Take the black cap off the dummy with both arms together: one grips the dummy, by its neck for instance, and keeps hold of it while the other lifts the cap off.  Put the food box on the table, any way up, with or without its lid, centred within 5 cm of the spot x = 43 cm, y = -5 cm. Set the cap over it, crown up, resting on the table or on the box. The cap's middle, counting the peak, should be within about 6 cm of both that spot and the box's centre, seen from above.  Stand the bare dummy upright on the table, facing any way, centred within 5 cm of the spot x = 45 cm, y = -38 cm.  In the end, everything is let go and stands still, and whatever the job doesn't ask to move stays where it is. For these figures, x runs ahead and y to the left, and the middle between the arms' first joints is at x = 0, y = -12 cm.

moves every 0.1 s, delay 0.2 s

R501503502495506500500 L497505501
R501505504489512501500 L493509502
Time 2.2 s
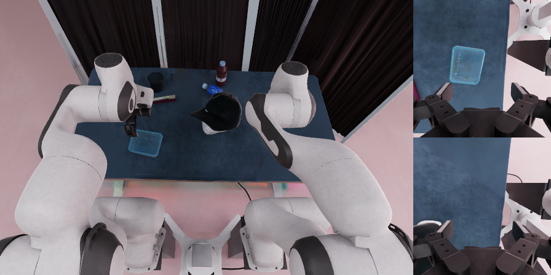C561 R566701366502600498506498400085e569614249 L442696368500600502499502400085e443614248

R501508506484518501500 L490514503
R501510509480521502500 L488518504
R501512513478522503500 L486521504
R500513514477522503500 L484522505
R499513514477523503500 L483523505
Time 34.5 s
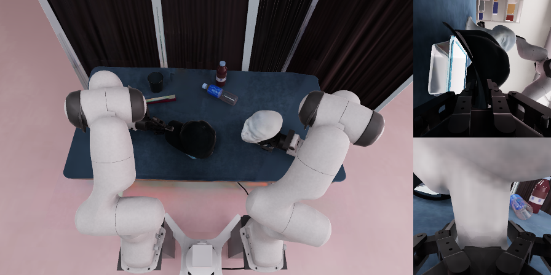C561 R572760400413512547543475587076e600639342 L468746394597505476506400504022e434644353

R501495500 L494519495500504503540
R501494500 L494519495500505503534
R502493500 L494519495500504503523
R502493500 L494519495500504503512
R501493500 L494519495500504503500
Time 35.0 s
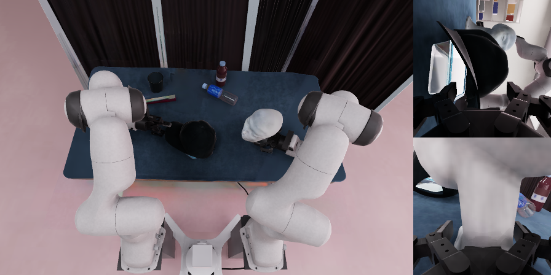C561 R572762399412512547543475587085e600640343 L468746394597505476506400504078e434644353

R501493499 L494519495500505503500
R501493499 L494519495500505503500
R501493499 L495518497501504502500
R501493499 L495516497501504502500
R501493499 L495515497501503502500
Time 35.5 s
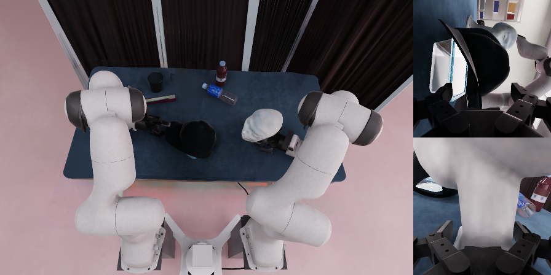C561 R572762400412512547543475587085e600640343 L468747394597505475506400505085e434645353

R501493499 L496515497501503502500
R501492499 L496515497500503502500
R501490499 L496515497500503502500
R501491499 L482515501500503502500
R501491499 L467515506500503502500
R501492498 L467514506500503502500
R506492495 L460508508500504501500
R512492491 L458503508499504501500
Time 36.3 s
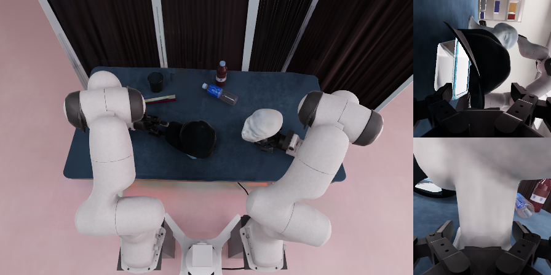C561 R572761400412512547543475587085e599640343 L464747395597506475507400504085e432646353

R514491490 L464502507499504501500
R517490487 L465494507498504502500
R518488486 L466487506498504502500
R519487485 L466481505498505503500
R524486483 L475487503498504503500
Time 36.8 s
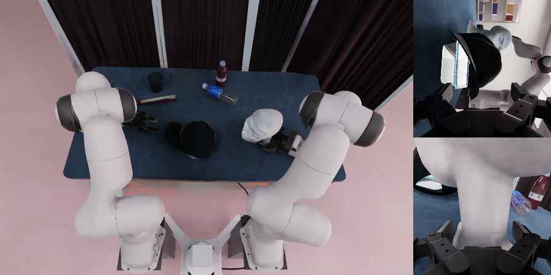C561 R576761399413514548543475586085e600639342 L451743399597505476506400502085e426648353

R527486481 L484495500498504503500
R527486482 L493502497498504503500
R519487486 L498505495497504503500
R515487488499499503500 L499506495497504503500
R512488489499498503500 L499506495497504503500
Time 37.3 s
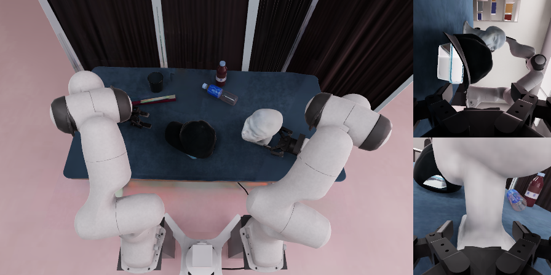C561 R585760394413514548544474586085e604639340 L444738401597505475506400502085e423648352

R511488489499498503500 L499506495498504503500
R511489490499498503500 L499506495498504503500
R510489490499498503500 L499506496498504503500
R510489490499498503500 L499506496498504503500
R509490490499498503500 L499506496498504503500
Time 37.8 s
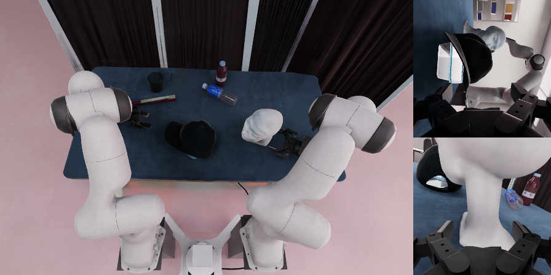C561 R589759392414514548544474586085e606639338 L444738401597505475506400502085e423648352

R509490490499498503500 L499506496498504503500
R507490492498498503500 L499506496498504503500
R505491493498498503500 L499506497498503502500
R502491494498498503500 L500505498
R501491495499498503500 L500505499
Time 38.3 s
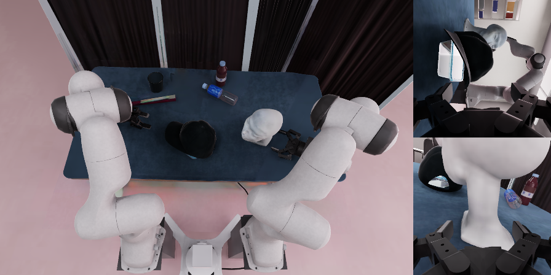C561 R593758390414514549544474586085e607639337 L444738400596506473507400503085e423648352

R500491495499498503500 L499505499
R500491495499498503500 L499505499
R501491495499498503500 L499505500
R501491495499498503500 L499505500
R501491495499498503500 L499505500
R501491494499498503500 L499505500
R500491494499498503500 L499505500
R501493496499498502500 L499504500
R501493496 L499503500
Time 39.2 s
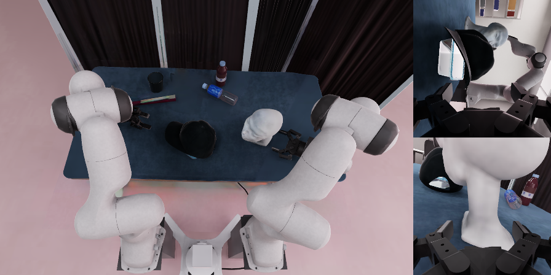C561 R593758389413514548544474586085e607639337 L444739400596506472507400504085e423648352

R501494497
R501494497
R500494497
R500494497
R500494497
R500494497
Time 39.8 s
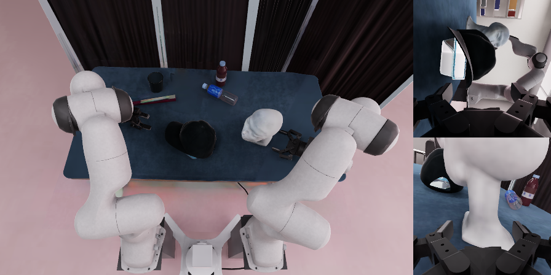C561 R593758389413514548543474586085e607639337 L444740400596506472508400504085e423649353

R500494497
R501494497
R501495498
R501497499
R500498500
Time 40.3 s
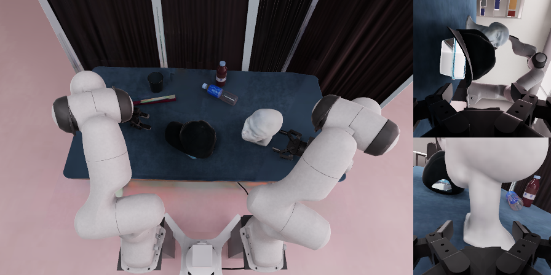C561 R593757388412513547543475587085e607639337 L444739400596506472508400504085e423649353

hold
hold
hold
hold
hold
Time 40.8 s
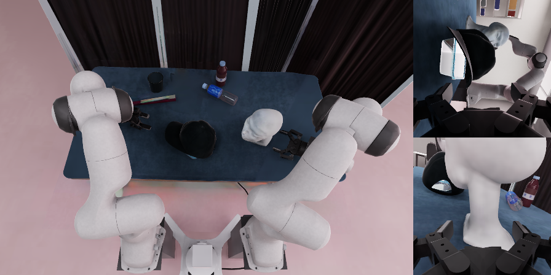C561 R593756388412513547543476587085e608638336 L444739400596506472508400504085e423649353

hold
hold
hold
hold
hold
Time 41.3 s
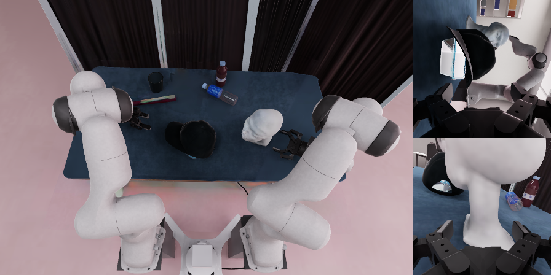C561 R593756388412513546543476587085e608638336 L444739400596506472508400504085e423649353

hold
hold
hold
hold
hold
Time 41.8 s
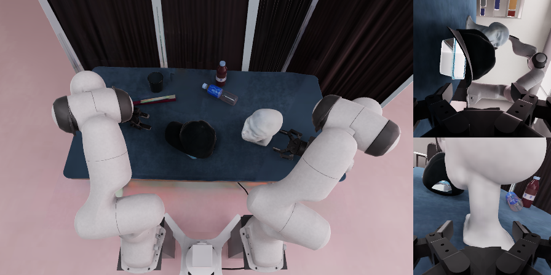C561 R593756388412513546543476587085e607638336 L444739400596506472508400504085e423649353

done
